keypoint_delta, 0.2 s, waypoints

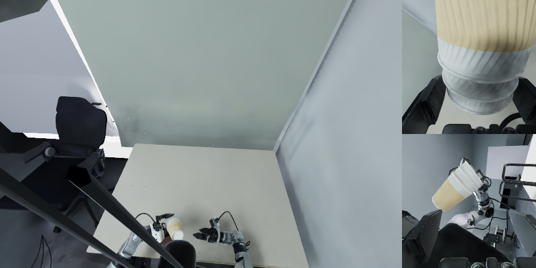R -5 959 260, -93 -35 7, -35 94 3, 81. L -129 918 293, 89 23 40, 13 71 -70, 71. Camera 1106, 1 71 71, 100 -1 0

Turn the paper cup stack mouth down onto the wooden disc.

R501500499501495501498504501 L483518472507465534461503538
